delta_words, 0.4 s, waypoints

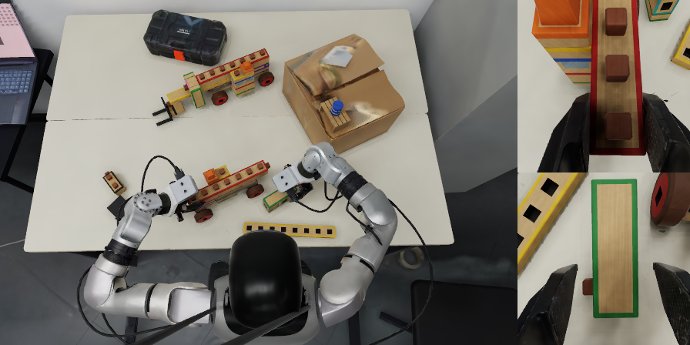R 63 969 274, -42 87 -26, -53 0 85, 57. L -167 924 244, 64 70 31, 44 0 -90, 31. Camera 1034, -1 95 32, 100 1 0

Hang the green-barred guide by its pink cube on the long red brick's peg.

R left 2 down 1 near 1 tipaway 0 close 57 L right 0 tipaway 0 close 31
